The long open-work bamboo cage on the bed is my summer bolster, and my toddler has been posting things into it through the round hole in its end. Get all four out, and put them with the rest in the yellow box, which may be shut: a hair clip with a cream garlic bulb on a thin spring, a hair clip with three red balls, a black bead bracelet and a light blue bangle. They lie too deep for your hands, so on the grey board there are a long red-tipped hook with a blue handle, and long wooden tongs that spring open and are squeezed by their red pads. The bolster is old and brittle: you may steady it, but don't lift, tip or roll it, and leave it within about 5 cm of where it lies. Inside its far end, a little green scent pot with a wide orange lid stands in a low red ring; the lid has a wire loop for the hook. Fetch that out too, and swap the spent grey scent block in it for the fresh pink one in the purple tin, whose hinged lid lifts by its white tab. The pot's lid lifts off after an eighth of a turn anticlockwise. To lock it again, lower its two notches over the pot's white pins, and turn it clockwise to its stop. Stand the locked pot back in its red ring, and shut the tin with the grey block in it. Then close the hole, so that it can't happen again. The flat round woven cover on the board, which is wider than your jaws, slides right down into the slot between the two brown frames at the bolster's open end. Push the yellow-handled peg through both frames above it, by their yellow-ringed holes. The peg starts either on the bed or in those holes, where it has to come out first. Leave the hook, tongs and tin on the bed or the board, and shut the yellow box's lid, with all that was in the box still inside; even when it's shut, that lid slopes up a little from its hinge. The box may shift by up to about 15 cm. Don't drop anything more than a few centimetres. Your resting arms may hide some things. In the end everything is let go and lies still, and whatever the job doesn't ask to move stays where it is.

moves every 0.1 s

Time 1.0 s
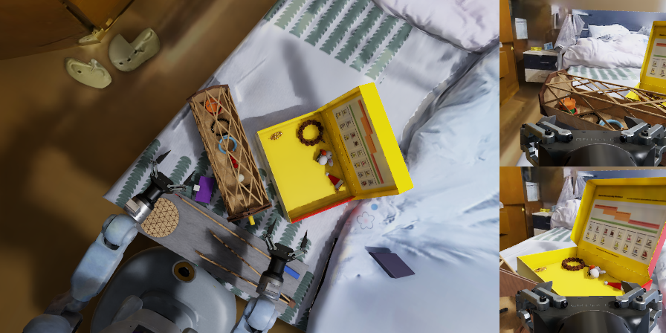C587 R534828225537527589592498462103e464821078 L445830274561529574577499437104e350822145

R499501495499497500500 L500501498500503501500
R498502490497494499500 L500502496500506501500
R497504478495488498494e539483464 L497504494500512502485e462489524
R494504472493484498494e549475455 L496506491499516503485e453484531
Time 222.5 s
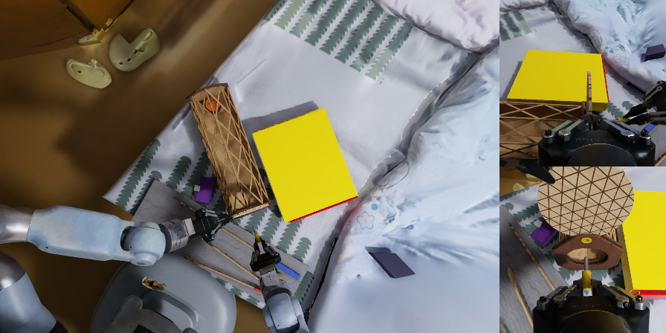C587 R504822211482583553594499534013e546707101 L485796228565574516532492406005e355707237

L502503494504500501496
L502505493505500502496
L501505493504500502496
L501506494503500502496
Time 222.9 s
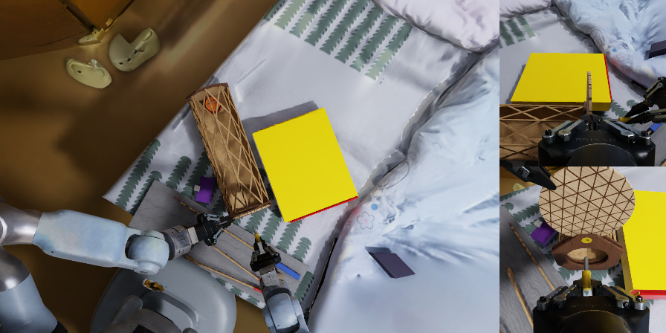C587 R504822211482583553594499534013e546707101 L485797227564574522533499406005e359706237

L501507494503500502496
L500505495
L499503497e500505502
L499502498e498505502
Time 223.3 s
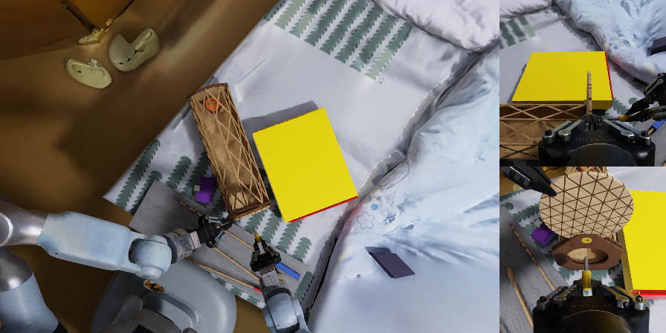C587 R504822211482583553594499534013e546707101 L486799226562575523533502406005e362706238

L500501498
hold
hold
R500501501 L500506499
R499501502 L500512499500501499496
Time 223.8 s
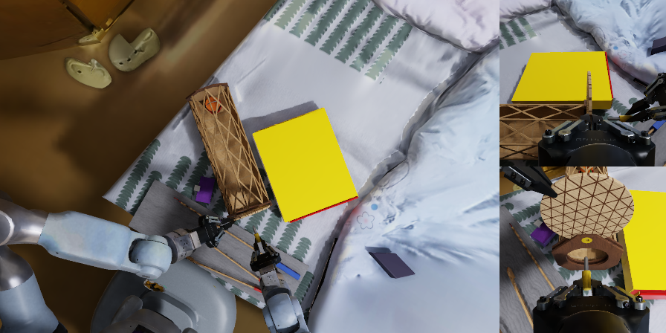C587 R504823211482583553594499534013e546707102 L486800226563574523533502406005e362708238

R499501504 L500523499
R499501506500501499490 L499531499500500499496
R499502506 L498535499
R498502506500500499490 L497536499499500499496e505528509
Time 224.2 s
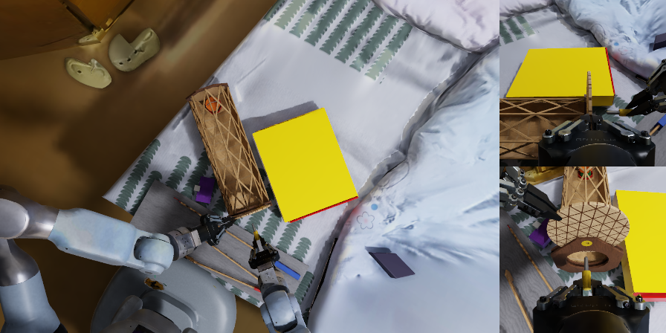C587 R504823213483583553594499533013e546706104 L486810226565572524532502405005e365714241

R499502506e498494512 L499534500e503529508
R499502506501500499490e497494512 L498531499499499499496
R501502504 L499523500
R500502503500500499490 L498519500
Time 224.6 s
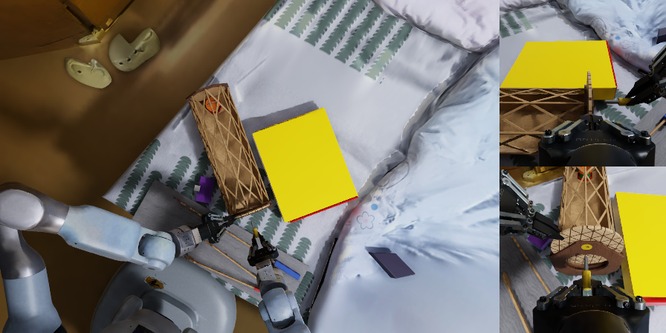C587 R503824215484583554594497533013e545705108 L486820226566571524533501406005e366722243

R499502504 L499515501
R499501504 L499513500
R500500503 L499510500
R500501504500500498490 L500508500
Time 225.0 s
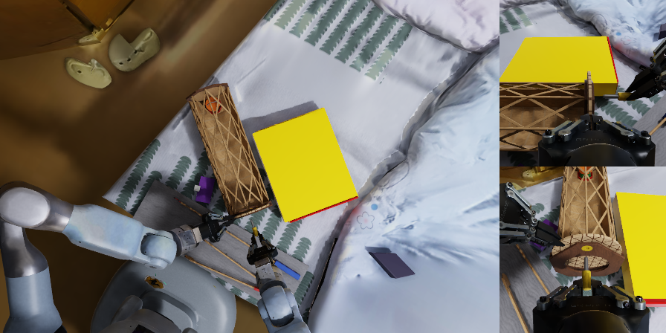C587 R503824216484583553594497533013e545704110 L486824226566571524533501406005e368725244

R500502506 L500507501
R498502505 L500505501500500500526e498507501
R500501504 L499503500500500500526e497505501
R500500502 L502502502501500499522
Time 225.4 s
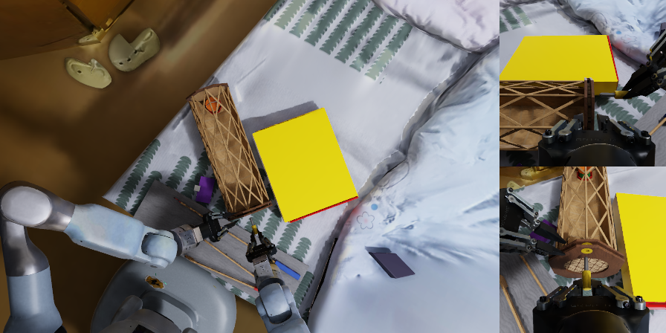C587 R502824218485583553594496533013e545704112 L487826226566571524533501406025e368726244

L504503503501500498508
L503504502
L500504501
hold
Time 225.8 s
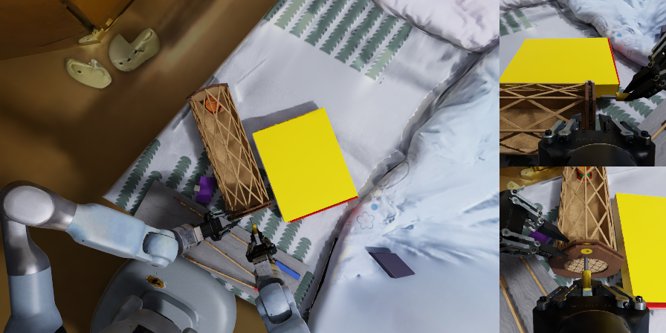C587 R502824218485583553594496533013e545704112 L488826227567570525533501406028e368727244

hold
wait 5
L500500500500500499483
L500500500500500499483
L499501500500500500487
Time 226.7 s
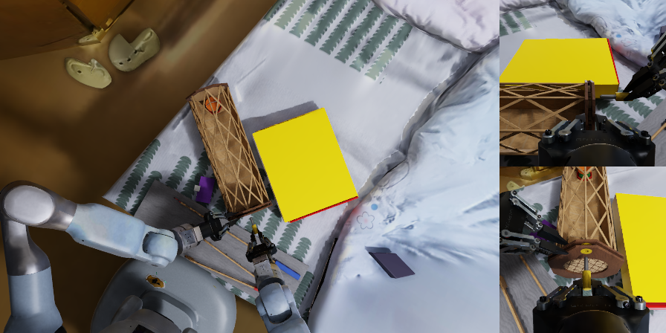C587 R502824218485583553594496533013e545704112 L488827227568569524533501406017e368728244

L499500500500500501495
hold
hold
L499500500501499500506
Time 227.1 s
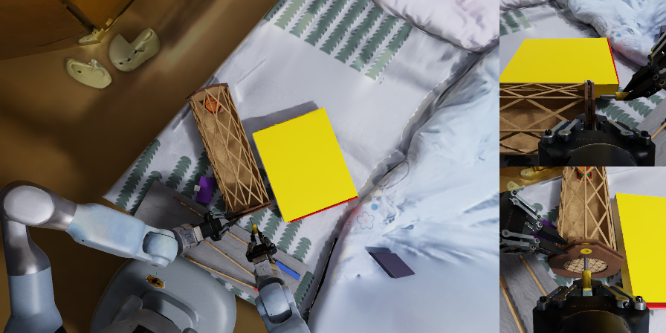C587 R502824218485583553594496533013e545704112 L488827227568569524533501406016e368728244

hold
hold
hold
hold
R499500502
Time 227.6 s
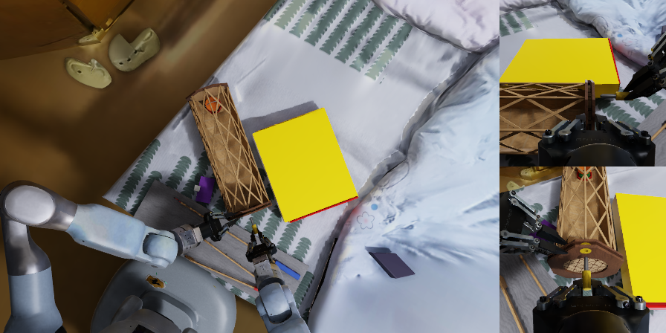C587 R502824218485583553594496533013e545704113 L487827227568569525534502406016e368728244

R498499504500501499490
R498499506
R496499506
R498500503
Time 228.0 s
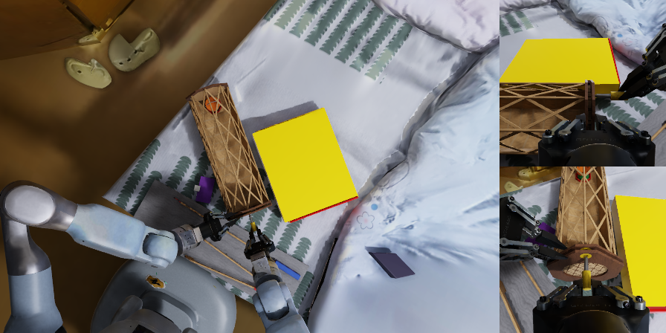C587 R501824220486583554594495532013e544703115 L487827227568569525534502406016e368728244

R499500504
R498501505
R498500506
R500500500
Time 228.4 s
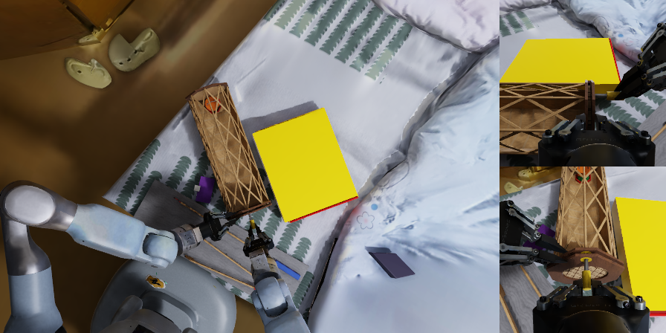C587 R501824222486583554594495532013e544703118 L487827227567569526534502406016e368728244

R500500500
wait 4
R499500503
R498500505
R498500506
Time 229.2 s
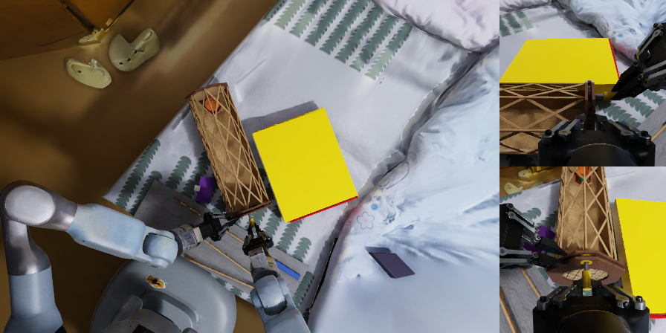C587 R500824223486583553594495532013e543703119 L487827227568569526534502406016e368728244

R498500506
R498500507
R498500506
R498500506499500500490
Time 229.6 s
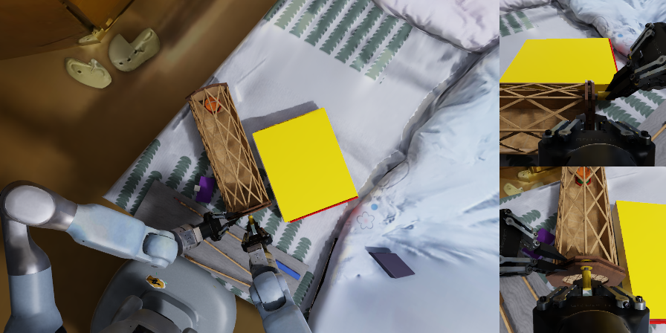C587 R499824226486584553595495532013e543703122 L487827227568569526534502406016e368728244

R498500506
R498500505
R499500503
R500500500
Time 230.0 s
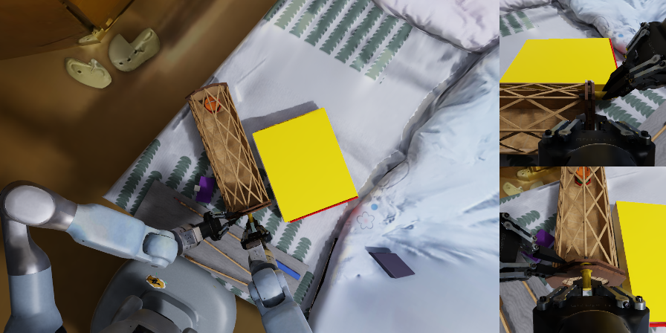C587 R499824227487584553595495532013e542703123 L487827228567569526534502406016e368728244

R500500500
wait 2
L500500499499501500514
hold
L500500500500500500496
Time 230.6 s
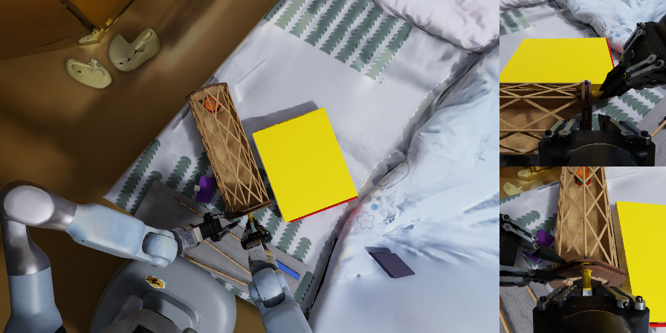C587 R499824227487584553595495532013e542703123 L488827226568569524532501405026e368728244

L500500503501499500490
L500500503501499500491
hold
hold
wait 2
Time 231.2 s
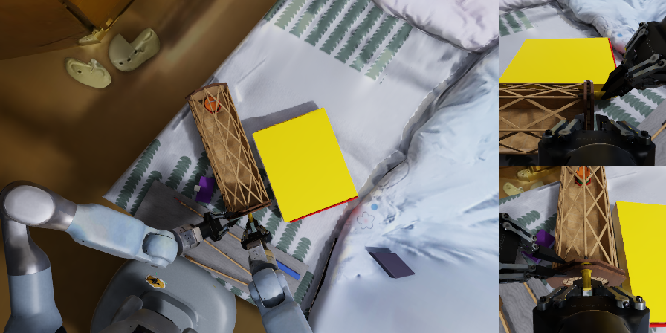C587 R499824227487584553595495532013e542703123 L487827227568569525533502406019e368728244

R500500500500500500514 L500500501500500500509
R500500500500500500510 L500500501500500500509
R500500500500500500508 L500500501500500500508
L500500503
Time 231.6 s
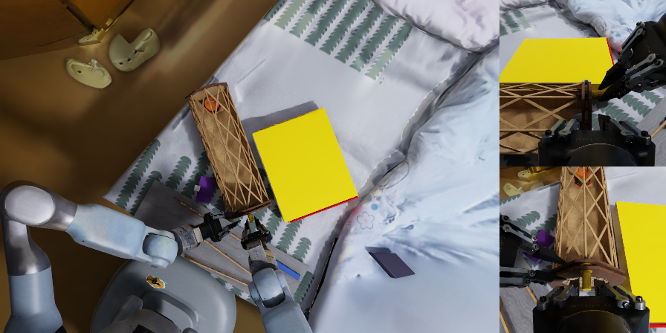C587 R499824227486584553595495532022e542703123 L488827226568569524533501405026e368728244

L500500503
L499500504
L499500504
R500500500500500500518 L499500504500499500513
R500500500500500500518 L499500504500499500513
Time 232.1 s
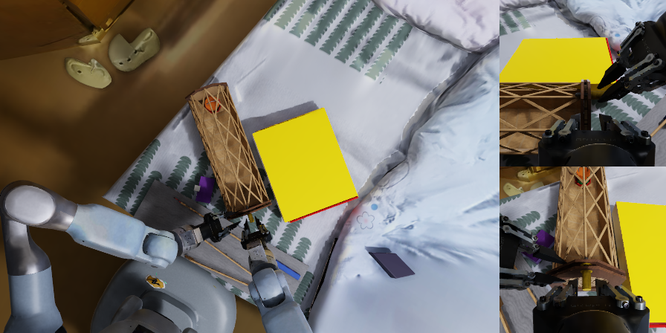C587 R499824227486584553595495532031e542703123 L488827226568569524532501405033e369728244

R500500500500500500513 L499500505501499500510
L499500505
L499500505
L499500505
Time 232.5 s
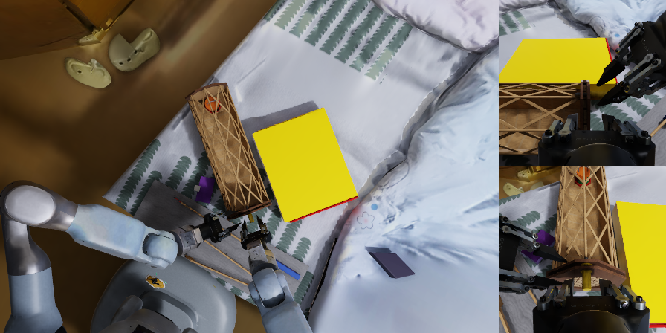C587 R499824227486584553595495532039e543703123 L488827226568569524532501405038e368728244

L499500506
R503490490 L488489500
R506480481 L477478496
R507478474 L475473493
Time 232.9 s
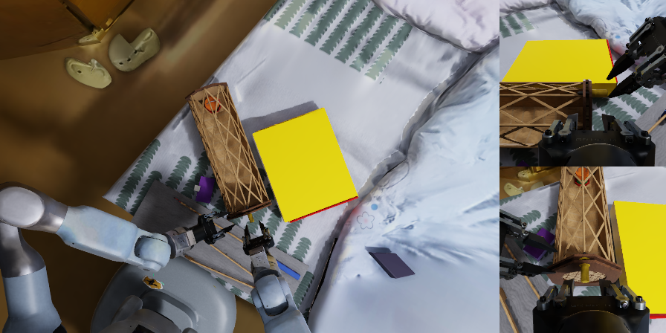C587 R501819222487584553595495532039e543701115 L482822225568569525533502406038e363725243

R508482470 L480474494
R506488474 L486480496
R503477484 L490474498e477494494
R502466488e490482473 L491466499e474492492
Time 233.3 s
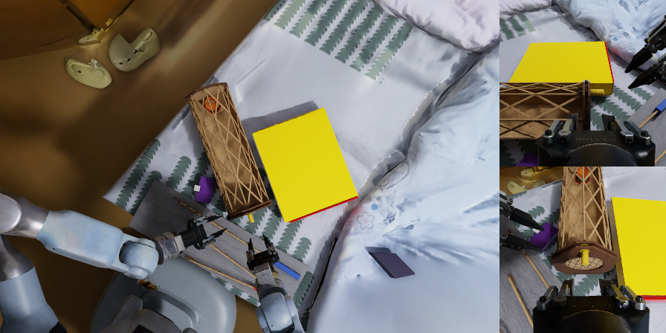C587 R504814213486584552595495532039e543701102 L477815223567570525533502406038e355721241

R501465496e487477482 L495467500
R501473499 L498476501
R500487499 L499489502
R499495500e496494500 L500495502
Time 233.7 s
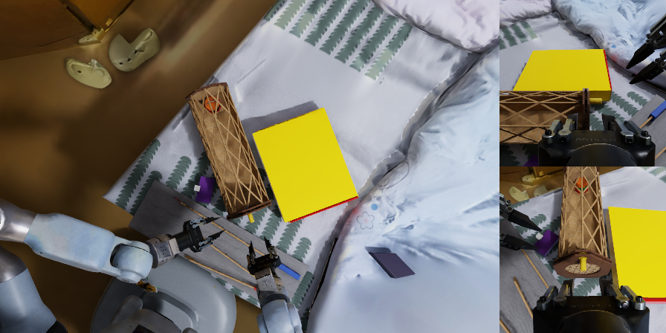C587 R504803213487584553595495532039e540694097 L476805222568569525533502406038e349718239

Re497495502 L499499502
L499499502
L500499502
L500499502
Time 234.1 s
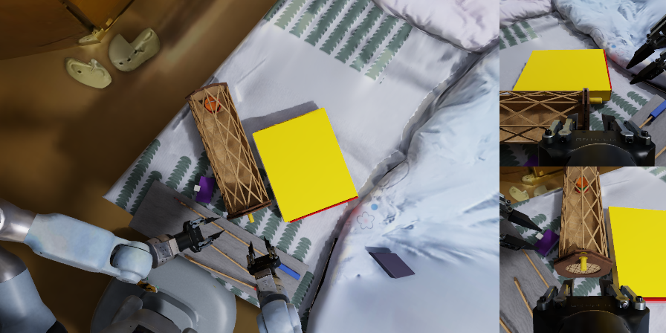C587 R504803213487584553595495532039e539694097 L475805222568569525533502406038e349718239

L500499502
L500499502
L500499502
L500499502
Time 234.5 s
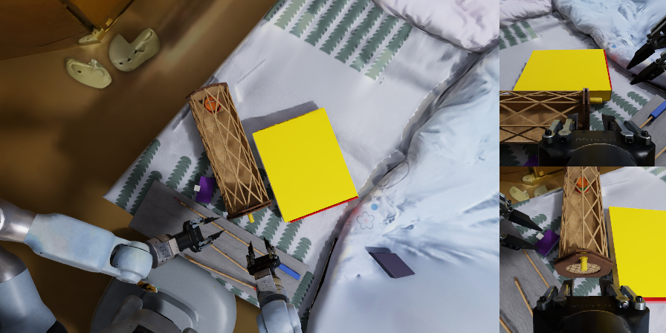C587 R504803212486584553595495532039e539693097 L475805222568569525533502406038e349718239

L500499502
hold
hold
hold
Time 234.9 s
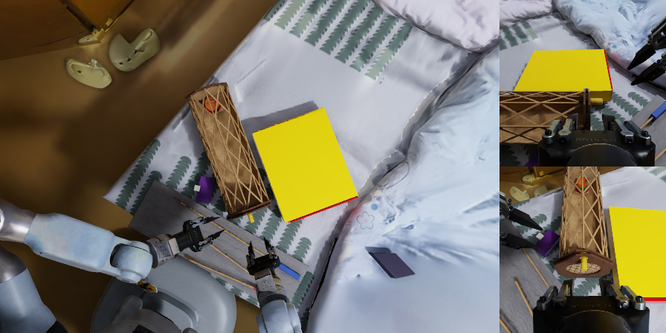C587 R504803212486584553595495532039e539693097 L475805223568569525533502406038e349718239

hold
hold
hold
hold
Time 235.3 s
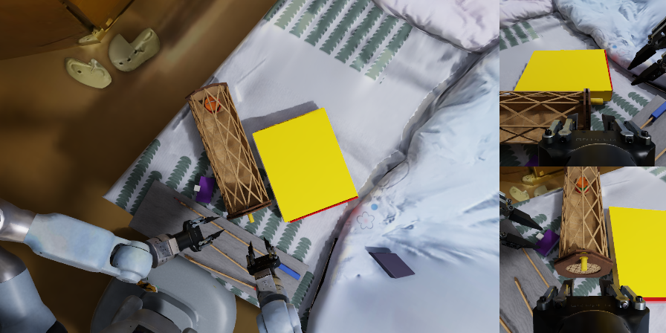C587 R504803212486584553595495532039e539693097 L475805223568569525533502406038e349718239

done
